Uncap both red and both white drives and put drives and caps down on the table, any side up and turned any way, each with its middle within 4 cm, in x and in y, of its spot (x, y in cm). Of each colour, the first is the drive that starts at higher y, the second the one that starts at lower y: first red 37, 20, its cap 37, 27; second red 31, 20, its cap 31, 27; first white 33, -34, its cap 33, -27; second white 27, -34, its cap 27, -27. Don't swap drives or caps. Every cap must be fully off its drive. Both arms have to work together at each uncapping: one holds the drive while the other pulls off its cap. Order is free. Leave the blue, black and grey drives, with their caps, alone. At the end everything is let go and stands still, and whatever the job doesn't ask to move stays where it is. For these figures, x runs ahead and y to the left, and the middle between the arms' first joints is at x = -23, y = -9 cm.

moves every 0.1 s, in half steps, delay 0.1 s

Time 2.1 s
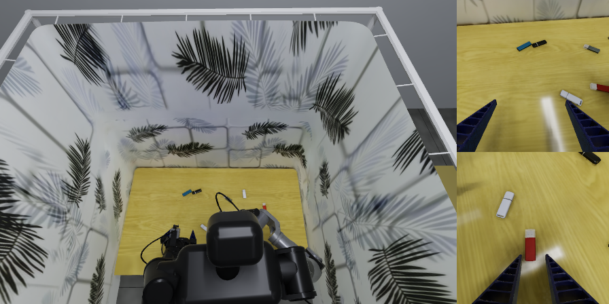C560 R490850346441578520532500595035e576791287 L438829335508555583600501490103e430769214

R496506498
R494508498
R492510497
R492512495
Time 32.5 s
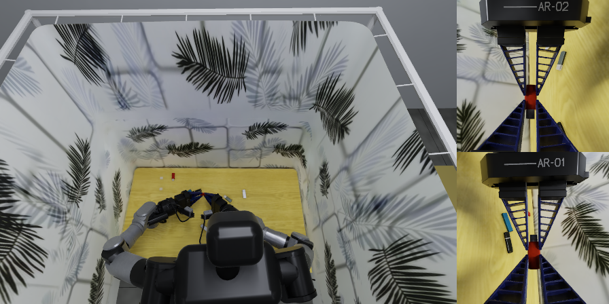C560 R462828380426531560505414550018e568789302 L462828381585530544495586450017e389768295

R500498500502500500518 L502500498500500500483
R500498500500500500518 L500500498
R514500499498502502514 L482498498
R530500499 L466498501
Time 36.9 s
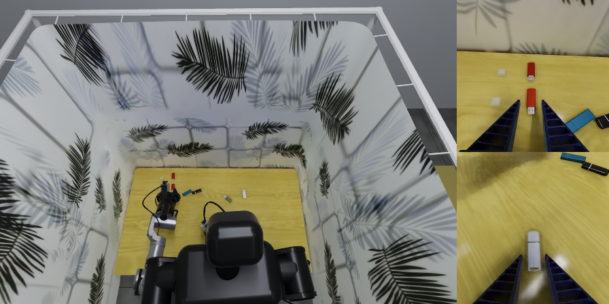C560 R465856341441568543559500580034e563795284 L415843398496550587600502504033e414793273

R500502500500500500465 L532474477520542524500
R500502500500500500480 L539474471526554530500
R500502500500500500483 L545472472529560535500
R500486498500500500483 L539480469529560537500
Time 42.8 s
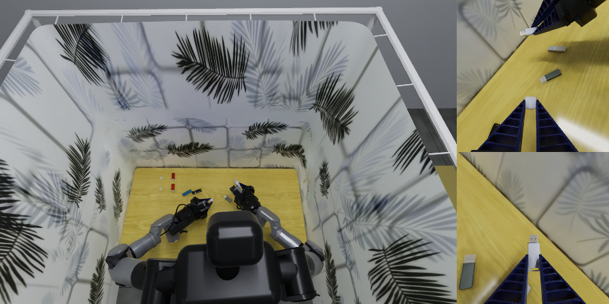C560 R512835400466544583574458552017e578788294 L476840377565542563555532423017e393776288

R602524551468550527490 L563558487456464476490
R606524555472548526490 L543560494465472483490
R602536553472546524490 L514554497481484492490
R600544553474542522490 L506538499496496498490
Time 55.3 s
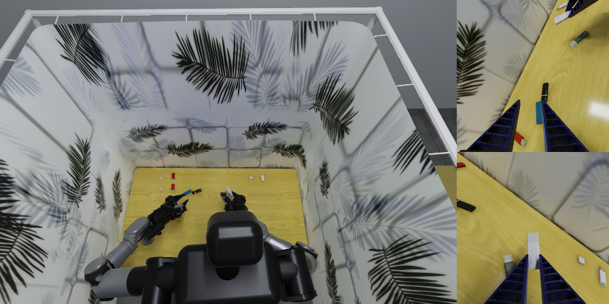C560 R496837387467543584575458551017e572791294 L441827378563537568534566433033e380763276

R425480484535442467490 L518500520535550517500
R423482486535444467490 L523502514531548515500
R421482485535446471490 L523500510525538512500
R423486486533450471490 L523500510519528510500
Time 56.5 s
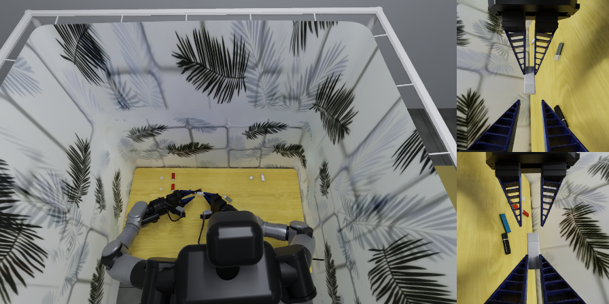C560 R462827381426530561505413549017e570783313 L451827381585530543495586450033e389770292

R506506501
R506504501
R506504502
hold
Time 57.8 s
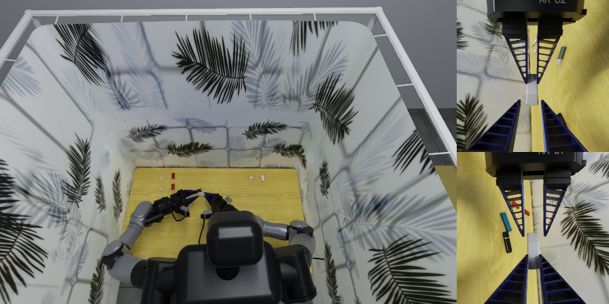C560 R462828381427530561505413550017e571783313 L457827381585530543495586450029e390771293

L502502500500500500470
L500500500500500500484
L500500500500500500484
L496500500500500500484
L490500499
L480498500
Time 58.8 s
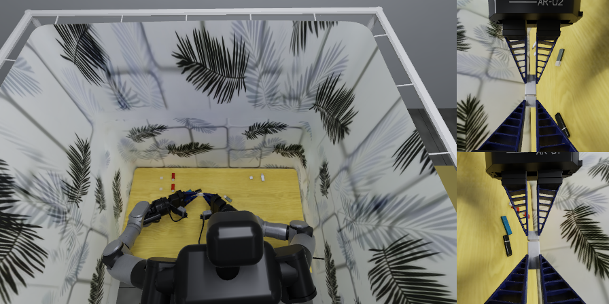C560 R461827380425530560505413550017e571783314 L454826380587528541495586450016e390770293

R511506509 L471506512502494504490
R511506509 L477506510502494504490
hold
hold
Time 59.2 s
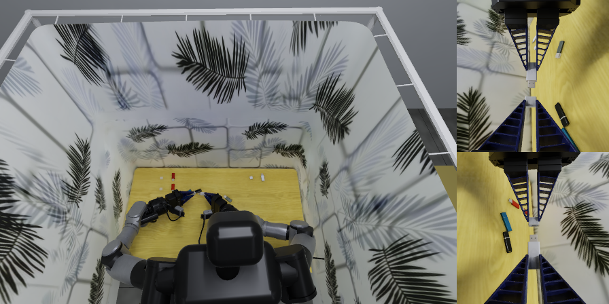C560 R462828381427531561505413550017e571783313 L450827381585530543495587450016e389770293

hold
hold
R516502501496506506490
R532502503491514509490
R562508507483530517490 L498504498494496496490
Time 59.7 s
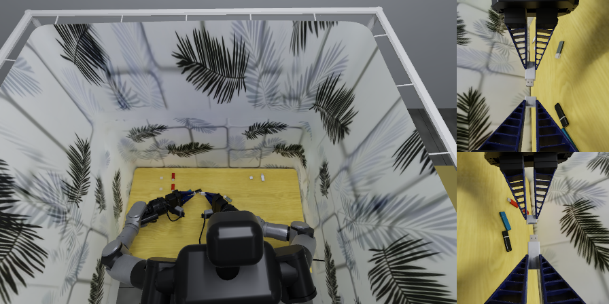C560 R465828381428530562509415551017e572784311 L450827381585530543495587450016e389770292

R581506513476544524490 L499508494487490493490
R595512516471554530490 L535520489471476486490
R597510520469558534490 L574528482459468481490
R595512520467558535490 L597532474450462474490
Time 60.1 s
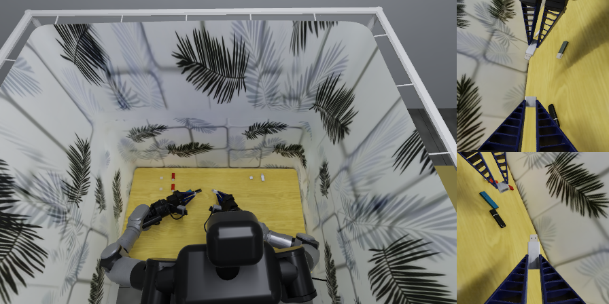C560 R485831385450532580548433557017e574789298 L456831380580531552513575435016e388771289

R595512520467560535490e483522442 L594530476444456471490
R595514520467560535490e476520450 L594532476444456469490
R596514522469560536490 L594534478444456469490
R604516527471558534490 L592542482446458471490
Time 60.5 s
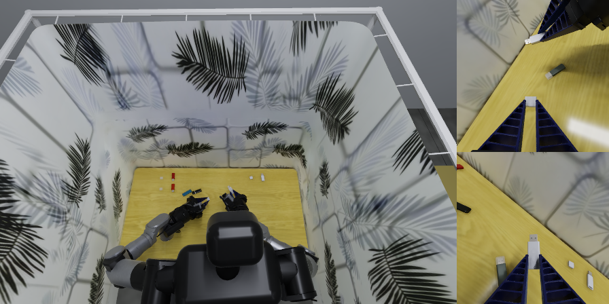C560 R503834389474542587580459544017e572792290 L471838377568539562547542422016e391774287

R606518525469556534490 L590548483448460474490
R612524527471552530490 L567556488458466478490
R614524532476550528490 L547558492467474483490
R618536532480542522490 L516554495481484492490
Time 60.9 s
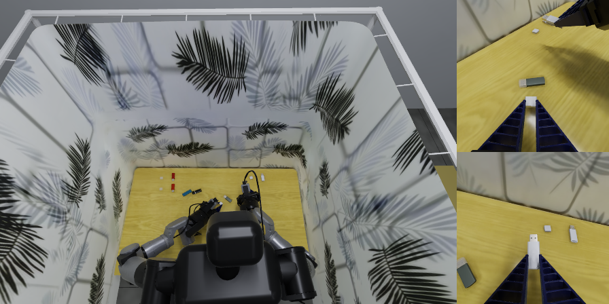C560 R526839393497558581598487513017e570793289 L487848374558549565572505431016e401782290

R616544534482534519490 L504540498494496498490
R592556524487526511490 L498524500
R565558519493518507490 L498510502
R528552506496508504490 L500504500500500500519
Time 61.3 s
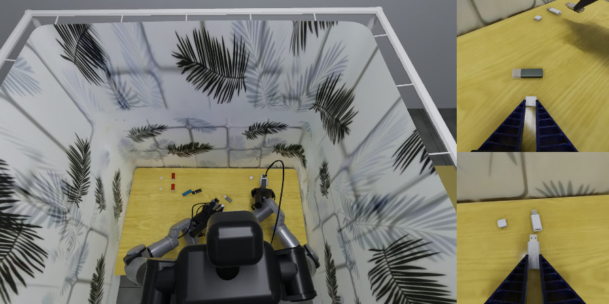C560 R546849399507567574600499492017e572791292 L488855374557551564575499434016e406785290

R510536503 L500502500500500500519
R496520502 L498488500500500500514
R496510500 L500472500
R496502502500500500518 L478446500505500506500
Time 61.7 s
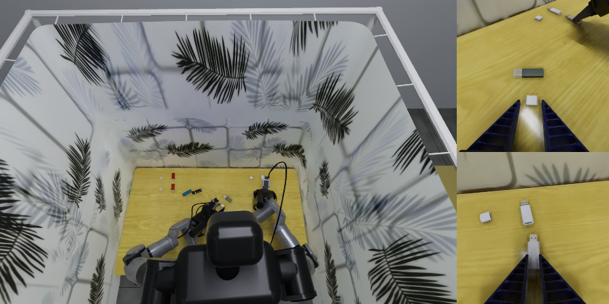C560 R549856399508568573599500489017e572791293 L487854374557552564575499434033e404784290

R496502500500500502518 L458430498509500511500
R496500500500500502514 L424430496513500517500
L404436494514500521500
L390448495516500525500
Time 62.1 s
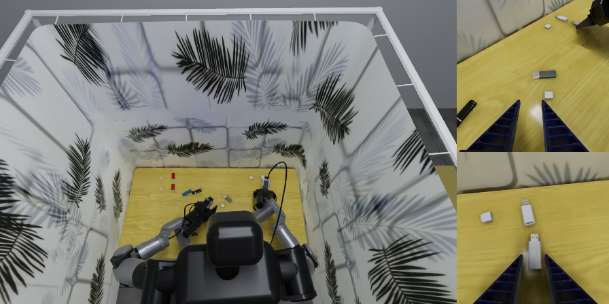C560 R549856399508568573599500489034e571791293 L475841374551553568575512435033e393776287

L388452495516500525500
L388460495514498523500
L394464495514498521500e462454447
L412474495511500515500e472464453
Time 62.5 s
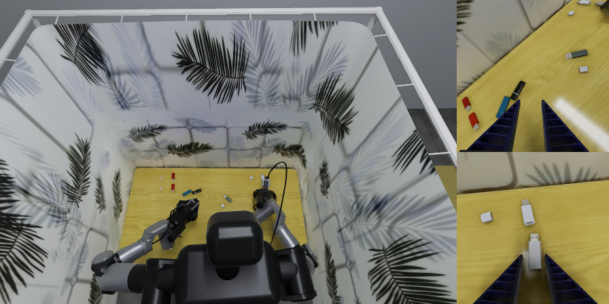C560 R549856399508568573599500489034e571791293 L448831373539553575571535439033e381764279

L426480496507500511500
L450486498505500508500
L470492497
L490496499
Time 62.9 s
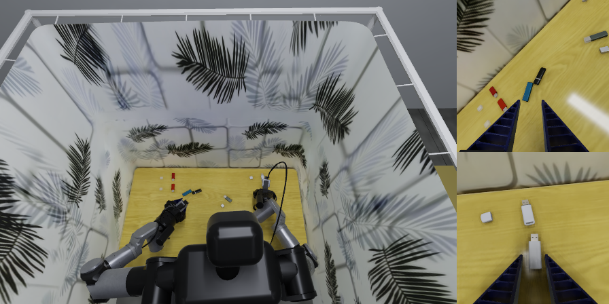C560 R549856399508568573599500489034e571791293 L437828372536552577568541440033e377758273

L496498502
hold
hold
R500486500
R500472500
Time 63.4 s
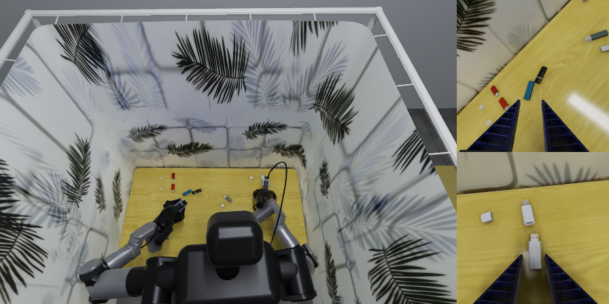C560 R548856399508568573599501489034e572791293 L436828372536552577568542440033e377757272

R475452490500492498500
R448442478498486498500
R411452464498476500500
R393466455496468498500
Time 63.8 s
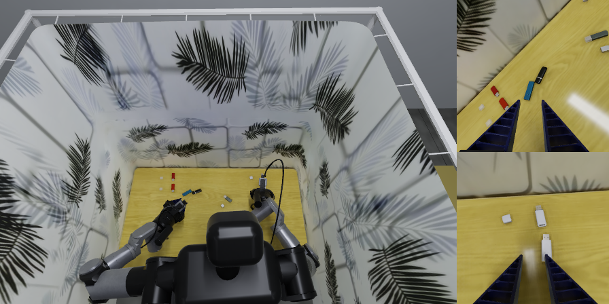C560 R541846396503569572600500496034e573791293 L436828372536552577568541440033e377757273

R388482448494458498500
R386486452494452499500
R394494453494446498500
R394498453494442496500e504492526
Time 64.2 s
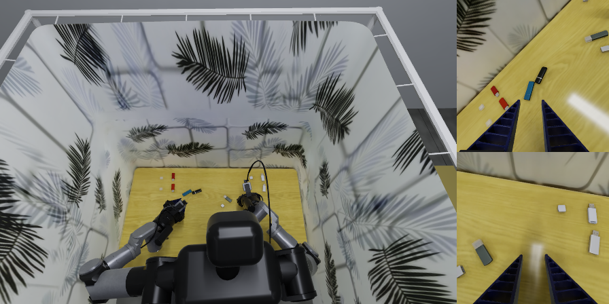C560 R517843386481572566596499528034e573790294 L436828372536552577568541440033e377757273

R399508457492444495500e497492532
R401514460492446497500
R422524467494454498500
R442532473496464498500
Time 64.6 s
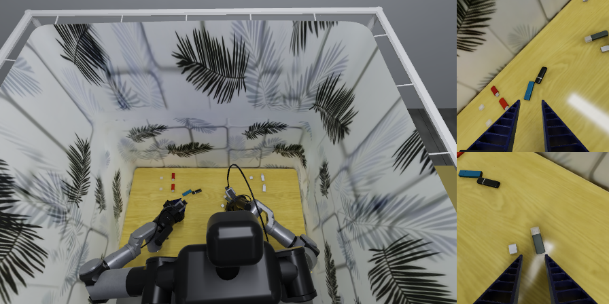C560 R495845376459576550577500564034e573788301 L436828372536552577568541440033e377757273

R469532485498478498500
R487530493498486498500
R494518498498494498500
R500506502
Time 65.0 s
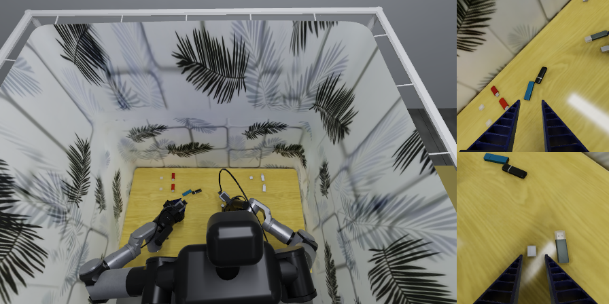C560 R489851373452578541566500575034e571787305 L436828372536552577568541440033e377757273

hold
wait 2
R490514503
R479524506
R486524505
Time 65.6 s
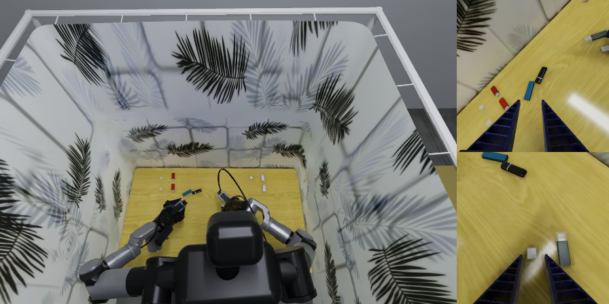C560 R488852374453578541566500575034e570787305 L436828372536552577568541440033e377757273

R498518502
R500512500
R498510500
R500508500
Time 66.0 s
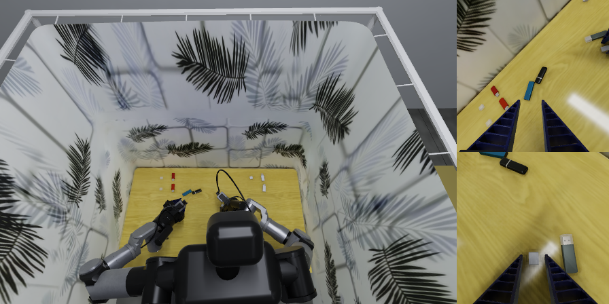C560 R486856374453578541566500575034e568788306 L436828372536552577568541440033e377757273

R502504500
R500502498500500500466
R500502498500500500466
R500502498500500500481
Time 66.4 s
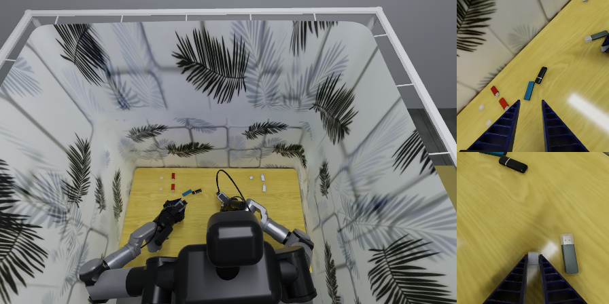C560 R487856374453578541566500575016e568788306 L436828372536552577568541440033e377757273

R498502500500500500488
R500486500500500500488
R500470500500500500488
R529446518502512500490
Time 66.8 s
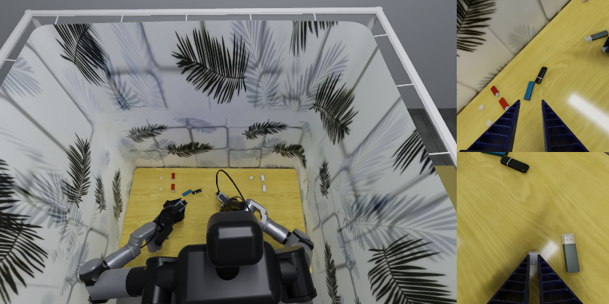C560 R486855374453578541566500575013e568788306 L436828372536552577568541440033e377757273

R555434537502522500490
R586448555502532500490
R603462565502538500490
R615484568500542500490
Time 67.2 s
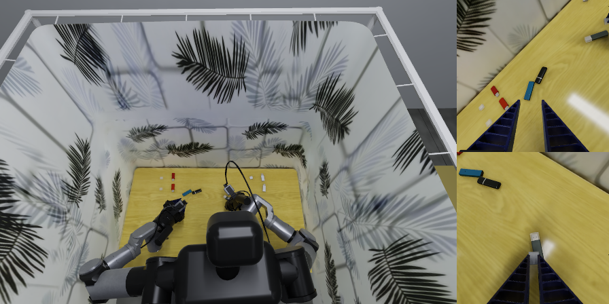C560 R499844382461578549578500562013e573786306 L436828372536552577568541440033e377757273

R613494570500544500490
R613514566500542498490
R611526563500538498490e497504494
R583548543500528500490e487510491
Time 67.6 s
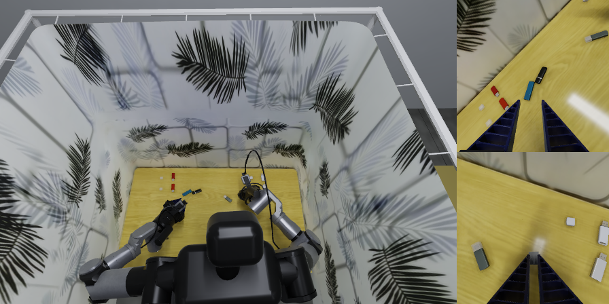C560 R525845397480578560594500533013e575786305 L436828372536552577568541440033e377757273

R550560526500522502490
R523554508498512500490
R508536503
R500520500
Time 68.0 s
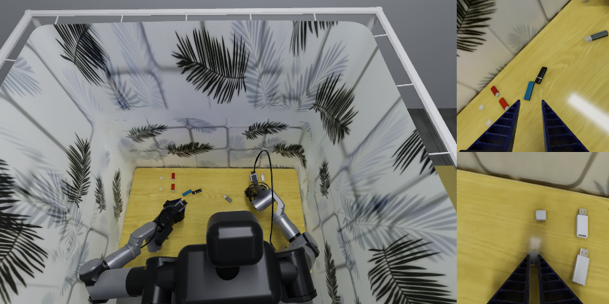C560 R531855401485578561597500524013e573787304 L436828372536552577568541440033e377757273

R500508502
R502502502500500500519
R500498502500500500519
R500486502500500500514
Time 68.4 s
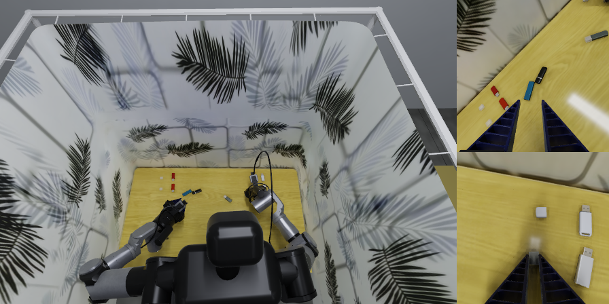C560 R531856401485578561597500524023e572788304 L436828372536552577568541440033e377757273

R500472502
R502452498
R504442494
R505456492
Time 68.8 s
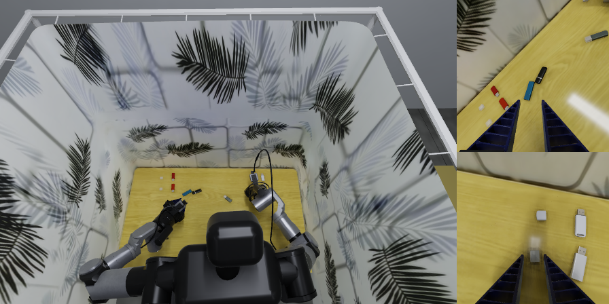C560 R531850400485578561597500524030e574787304 L436828372536552577568541440033e377757273

R505472492
R504488494
R504494500
hold
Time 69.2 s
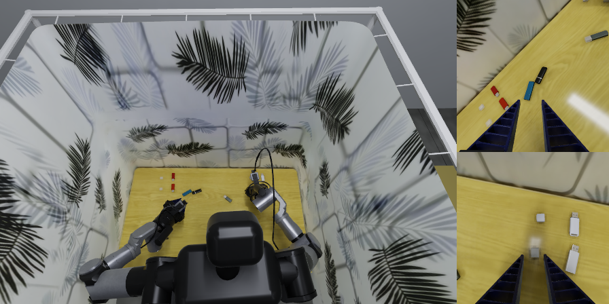C560 R531845398485578561597500524030e576786303 L436828372536552577568541440033e377757273

hold
hold
hold
hold
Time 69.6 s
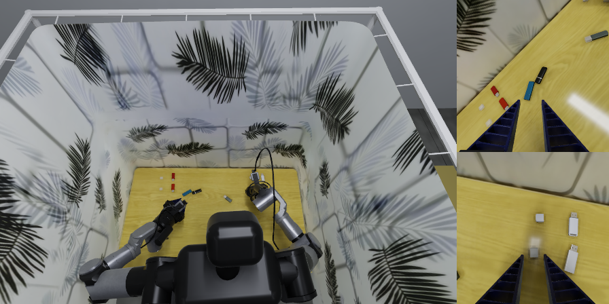C560 R532845398485578561597500524030e576786303 L436828372536552577568541440033e377757273

hold
hold
hold
hold
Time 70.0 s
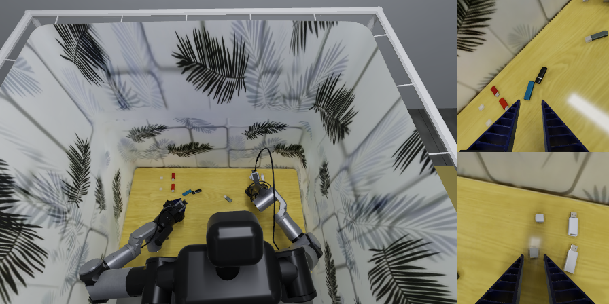C560 R532845398485578561597500524030e576786303 L436828372536552577568541440033e377757273

hold
hold
hold
hold
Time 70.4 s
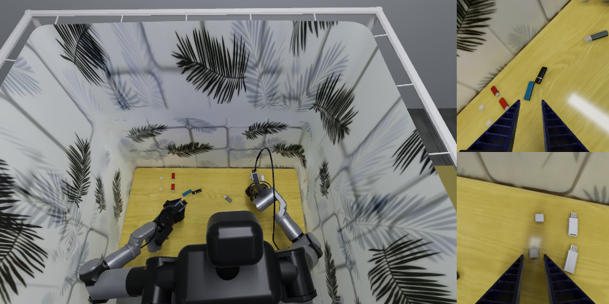C560 R532845398485578561597500524030e576786303 L436828372536552577568541440033e377757273

hold
hold
hold
hold
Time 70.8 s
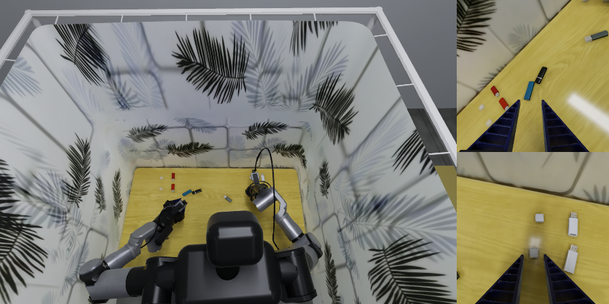C560 R532845398485578561597500524030e576786303 L436828372536552577568541440033e377757273

done
